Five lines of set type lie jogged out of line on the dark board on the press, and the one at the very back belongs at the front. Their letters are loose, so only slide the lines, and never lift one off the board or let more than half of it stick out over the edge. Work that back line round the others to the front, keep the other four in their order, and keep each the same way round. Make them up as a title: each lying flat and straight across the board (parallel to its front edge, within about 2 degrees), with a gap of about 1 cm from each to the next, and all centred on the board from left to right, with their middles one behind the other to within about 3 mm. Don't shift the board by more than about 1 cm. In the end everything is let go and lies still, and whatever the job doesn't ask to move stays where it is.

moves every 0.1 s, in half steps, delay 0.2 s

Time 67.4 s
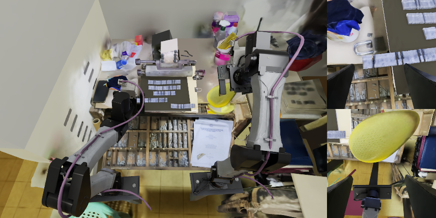C559 R565642352497588547600500506087 L462681369509542590600501490085

L500580468474510511500
L500580468474510511500
L500580468474510511500
L500580470474510511500
L498580469474510511500
L511568475479510507500
L525556479481512506500
L524544487485510504500
L527526495492508501500
L540524499492510499500
L552524502492510499500
L558528501490510501500
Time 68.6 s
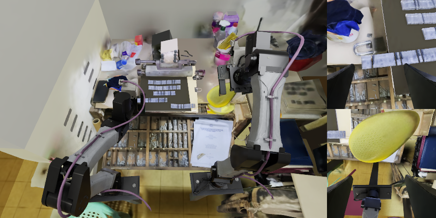C559 R565642352497588547600500506087 L463681369508541591599501490084

L557528499490508501500
L559528497490508501500
L561530496490508501500
L556538491486512500500
